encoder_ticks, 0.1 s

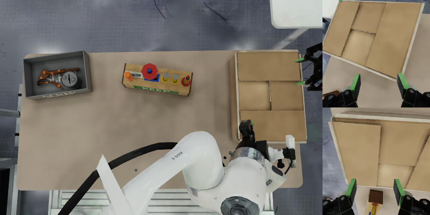R joints -14 13 6 -92 13 108 78, 649 -454 212, 9 21 -97, -99 -2 -10, 70. L joints -40 28 -24 -86 36 146 -5, 442 -293 206, 44 -43 -79, -88 -35 -31, 70. Camera 445 -2 904, 11 1 -99, 1 -100 -1
1884,2195,2117,1003,2198,3277,2932,70,1591,2368,1779,1075,2453,3706,1994,70

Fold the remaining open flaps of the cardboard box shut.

done
